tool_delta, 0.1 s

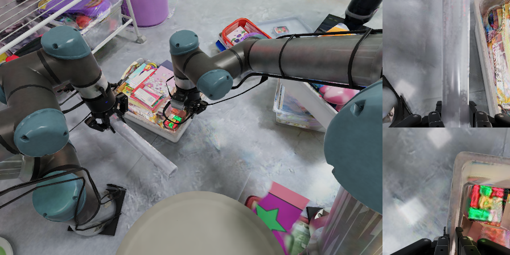R -34 651 462, 0 100 0, -92 0 40, 12. L -264 565 368, 0 100 0, 65 0 76, 39. Camera 761, -4 85 53, 100 5 0

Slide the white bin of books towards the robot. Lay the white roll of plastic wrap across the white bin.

R569488500500500513489 L500500500500500500461
